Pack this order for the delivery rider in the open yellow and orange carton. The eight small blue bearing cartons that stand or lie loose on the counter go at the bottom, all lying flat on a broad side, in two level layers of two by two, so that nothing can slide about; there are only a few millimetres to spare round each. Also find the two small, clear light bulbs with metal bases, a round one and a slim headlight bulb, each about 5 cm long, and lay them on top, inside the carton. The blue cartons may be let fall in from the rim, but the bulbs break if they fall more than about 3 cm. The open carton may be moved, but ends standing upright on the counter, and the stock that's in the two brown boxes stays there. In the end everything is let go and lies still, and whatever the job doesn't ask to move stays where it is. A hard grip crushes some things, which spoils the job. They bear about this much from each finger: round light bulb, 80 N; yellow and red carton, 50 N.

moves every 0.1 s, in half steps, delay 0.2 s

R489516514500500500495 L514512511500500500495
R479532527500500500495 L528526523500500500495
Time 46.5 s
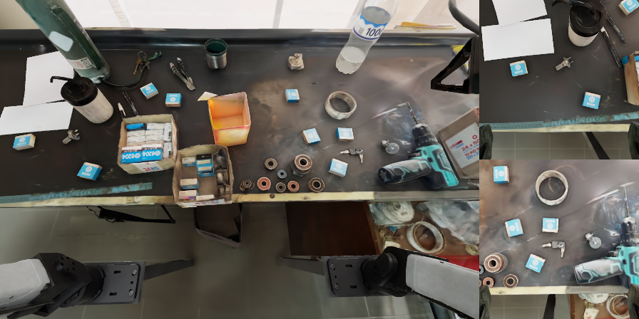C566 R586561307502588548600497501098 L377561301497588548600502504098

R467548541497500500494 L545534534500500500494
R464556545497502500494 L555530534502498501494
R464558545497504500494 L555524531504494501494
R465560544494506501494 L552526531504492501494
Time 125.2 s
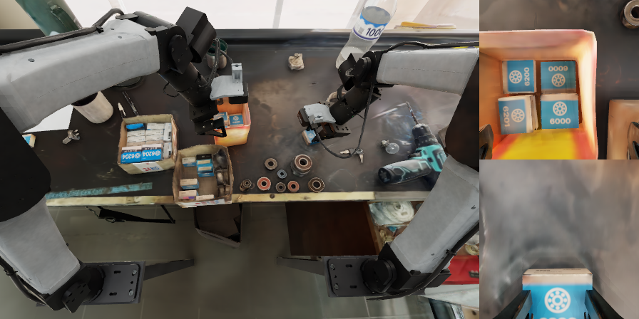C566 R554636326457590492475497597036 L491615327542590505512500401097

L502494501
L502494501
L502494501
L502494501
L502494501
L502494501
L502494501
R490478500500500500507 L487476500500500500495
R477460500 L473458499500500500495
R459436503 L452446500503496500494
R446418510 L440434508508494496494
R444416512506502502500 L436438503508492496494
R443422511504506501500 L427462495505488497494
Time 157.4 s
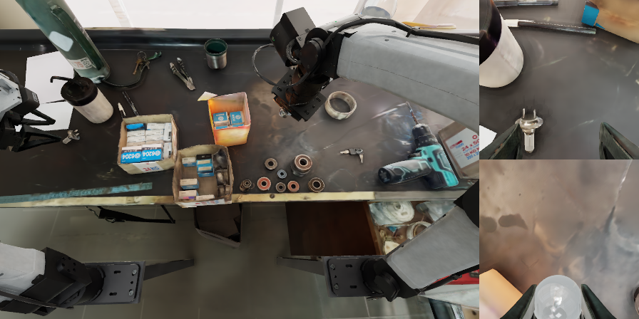C566 R532611332507595530574515434030 L388616318550580533554500416057

R417480508501454506500 L448530507502498494500
R412480504499450507500 L460536511502500494500
R428484501498456506500 L476532511502500494500
R423484500498456506500 L489532507501500493500
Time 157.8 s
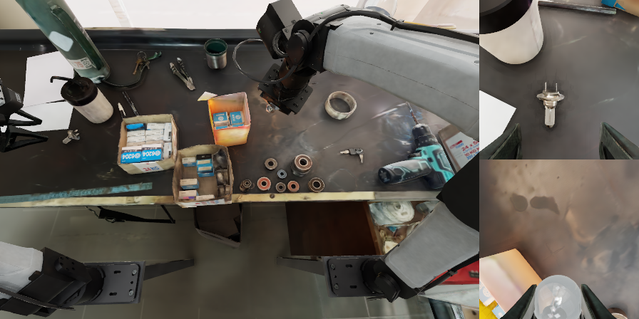C566 R521609335499595532584518450030 L377618320550579535556501417057

R419484502498454506500 L498530509502500494500
R419484502499456504500 L501526511
R416488499498456506500 L502522507
R420488500498460506500 L505518504
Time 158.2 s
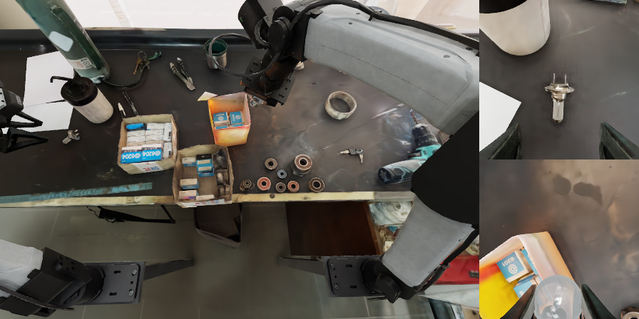C566 R510606337490594531592520467030 L375621321551578535556500417057

R425492501498462506500 L505516504
R447494496499472504500 L505516504
R454502496499476504500 L505516504
R458504497497478503500 L505516504
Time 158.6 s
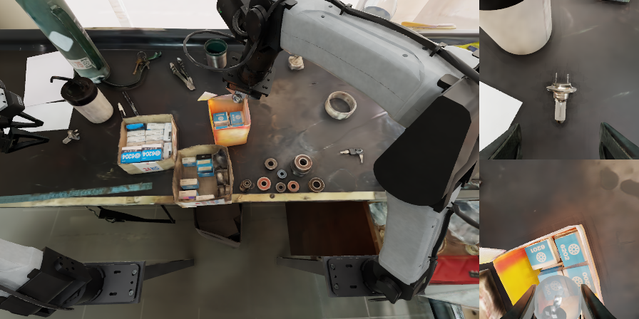C566 R499604338484594529596522482030 L375622321551578535556501417057

R458508497497480503500 L506514502
R461510494497482503500 L504508501
R465508492497482503500 L504504498
R473502492497486503500 L504504498
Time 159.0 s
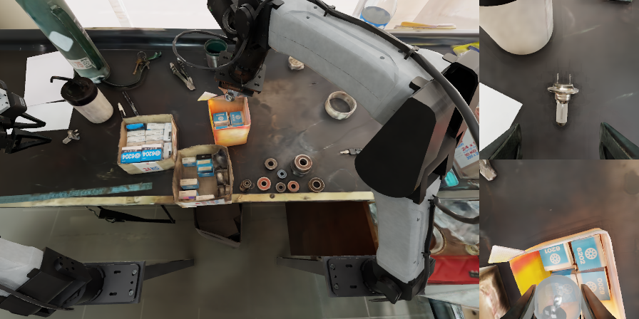C566 R494605340481594528597523489030 L375624321552577536557500418057

R478506492499488502500 L504504498
R478510492499488502500 L503504497
R477514494499488502500 L504504495
R477514494499490502500 L503504497
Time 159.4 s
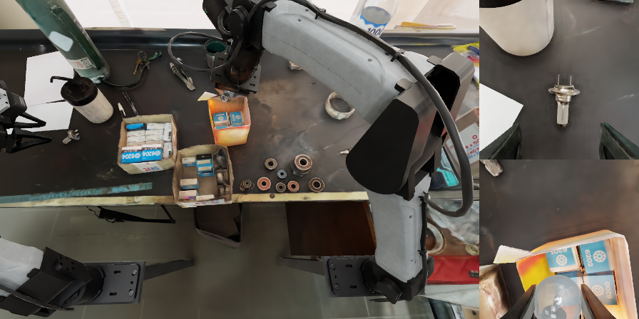C566 R492606340480594527597523492030 L375623322552577536557500418057

R478506495497490503500 L503504497
R481500495499492504500 L503502497
R482496493499492504500
R486498492500492503500
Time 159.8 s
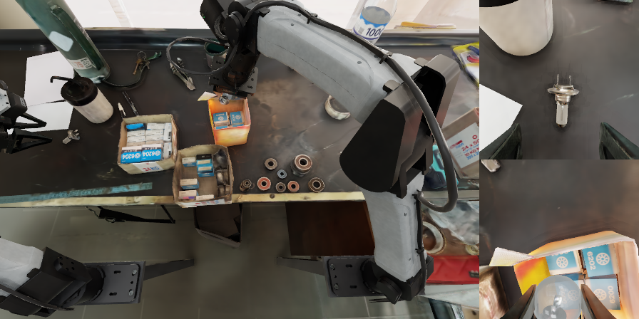C566 R491609340480594526597523493030 L375624322553577536556500417057

R486498492500492503500
R486498492500492503500
R488498493499494502500
R491498495
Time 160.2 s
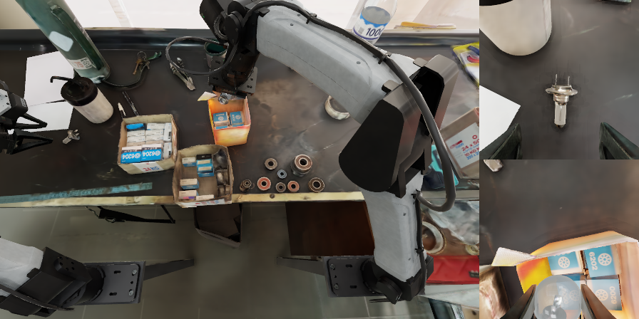C566 R490608340479594526597523494030 L375624321553577536556500417057

R496498499
hold
hold
hold
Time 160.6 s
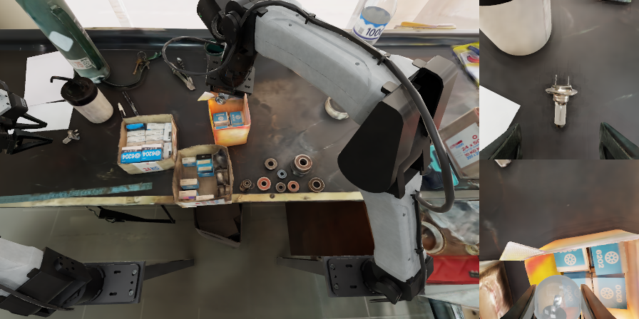C566 R489608339478594525597524497030 L375624321553577536556500417057

R501520498 L509512505
R501536498 L517524511500502500500
R503560497 L526534516498504499500
R509570489 L531538519
R510560490 L533540519497504497500
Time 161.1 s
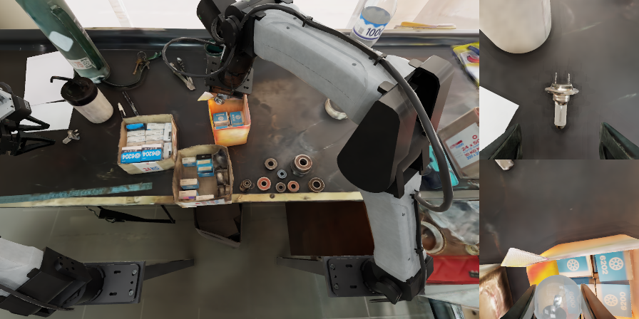C566 R488609341476593527597525497030 L375626321552577536556501417057

R510540490 L524530512
R509532492 L520522511
R508530493 L517520511
R508530493 L518520509
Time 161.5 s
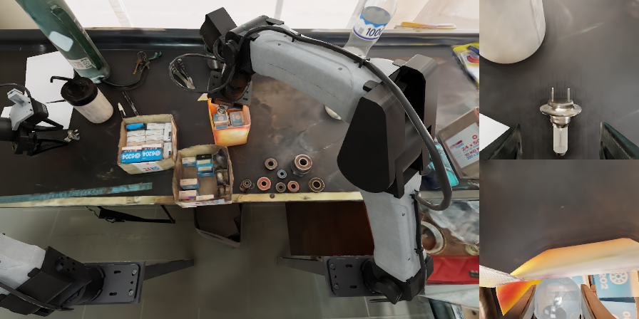C566 R488618340477594525597524497030 L379631324553577535553501415057

R508528493 L519520508495498496500
R509530492 L517516508
R509530492 L515516510
R509530492 L515516510
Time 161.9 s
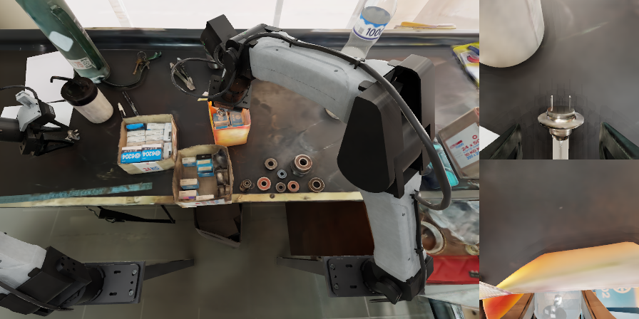C566 R488622340477594526597525497030 L381634325553577535553502415057

R509532492 L515516510
R510528490 L513512506
R510524490 L509508505
R509520492 L507506503
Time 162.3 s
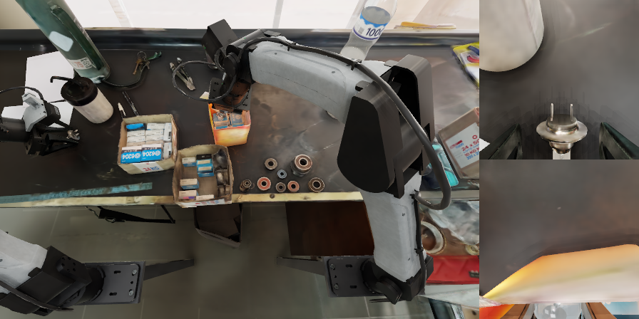C566 R488624340477594526597525497030 L382636326553577535553502415057

R509518492 L506504505
R509518492 L506504505
R508516493 L506504505
R504508498 L506504505
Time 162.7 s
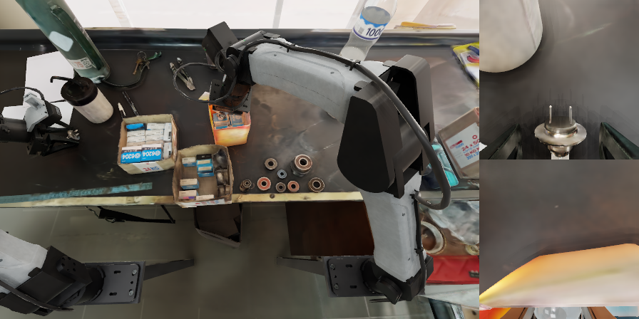C566 R488625340477594525597524497030 L383636326553577534553501415057

L505502504
hold
hold
hold
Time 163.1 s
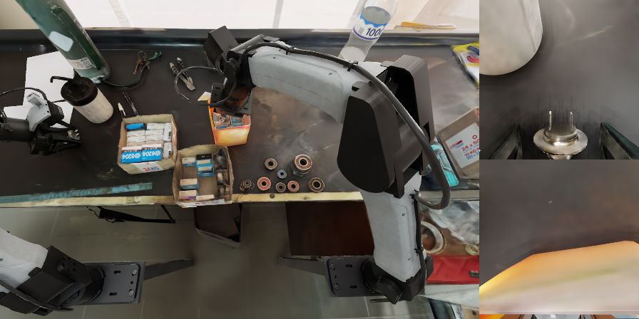C566 R489626339478594525597524497030 L383637326554577534554500416057

R502500501500500500514 L500500500500500500495
R502500501500500500511 L500500500500500500495
R502500501500500500505 L500500500500500500490
L500500500500500500490
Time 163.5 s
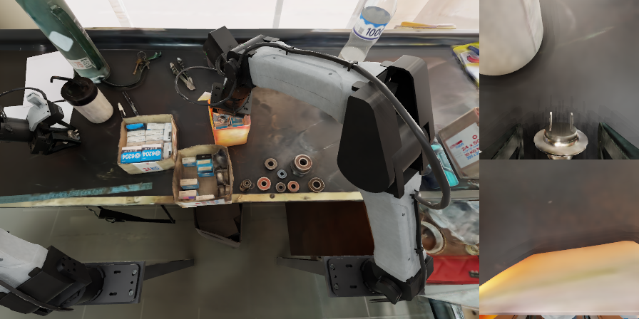C566 R489627339478594525597524497036 L384637326554577534554500416055

L500500500500500500490
L500500500500500500490
L500500500500500500490
L500500500500500500490
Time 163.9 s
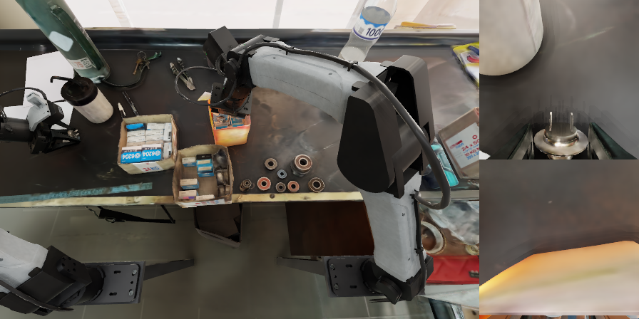C566 R489627339478594525597524497042 L384637326554577534554499416041

L500500500500500500490
L500500500500500500490
L500500500500500500495
L500500500500500500495
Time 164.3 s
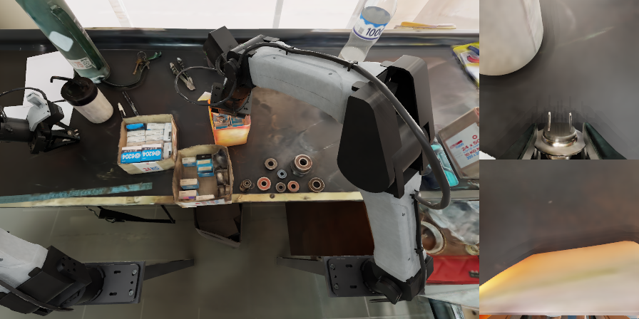C566 R489627339478594525597524497042 L384637326554577534554499416033

L500500500500500500495
L500500500500500500505
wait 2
R504478495 L495478496500500500507
R508454493 L491456492
R519416489504496498500 L502418491502504501500
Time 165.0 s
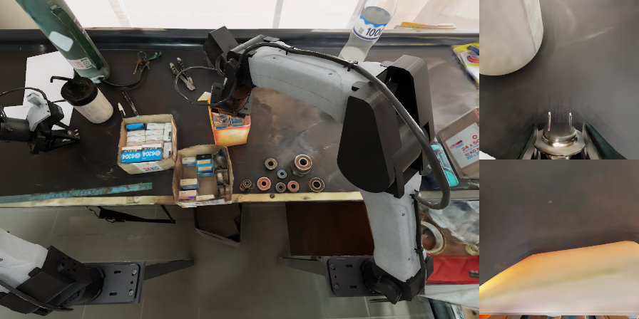C566 R489627339478594525597524497041 L384637326554577534554499416033

R522374495511490499500 L508382499505506507500
R536338500524482496500 L537366509511510512500
R523352516529486503500 L526390518517510517500
R539348519534480499500 L552402516512512514500
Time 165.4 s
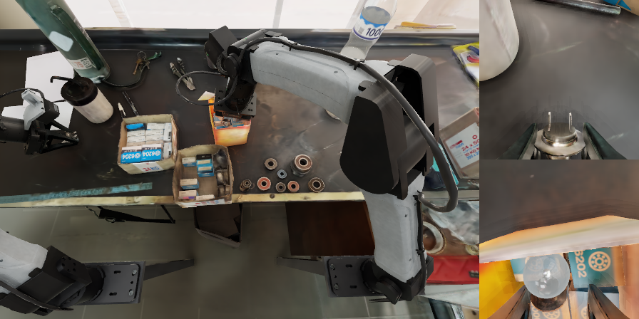C566 R493623334483597518599517499041 L388630322559576527553489416033

R553374514531480494500 L562426506502510510500
R567388510530480491500 L573432505501510508500
R569396507530480491500 L576438502500510510500
R556424501522486492500 L546454494498504509500
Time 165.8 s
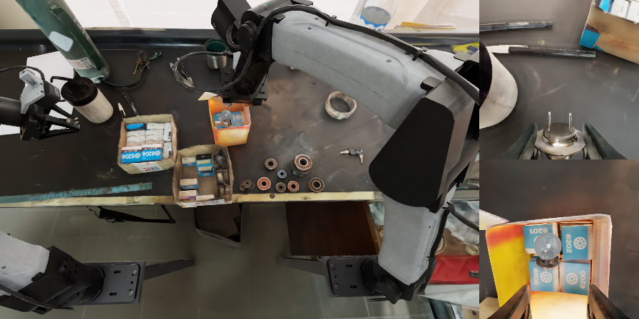C566 R498608335482595526598515511041 L398619325558577526546495412033

R557440499520484491500 L547462492498504509500
R568450495520484491500 L555466493497504507500
R581446495523482490500 L572460496497508510500
R561442500523486493500 L551462497501506508500
